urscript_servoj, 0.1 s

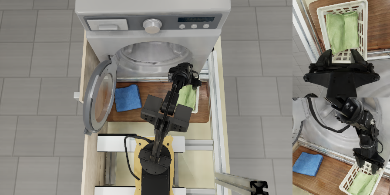R joints -17 16 32 -17 42 8, 263 -116 98, -3 -20 -98, 22 95 -20, 37. Camera 1 -1 965, 24 4 -97, 3 -100 -4
servoj([-0.2993, 0.2825, 0.5646, -0.2946, 0.7249, 0.1371])
rq_move(66)

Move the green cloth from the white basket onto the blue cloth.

servoj([-0.3371, 0.3010, 0.5563, -0.2775, 0.7107, 0.0445])
rq_move(105)
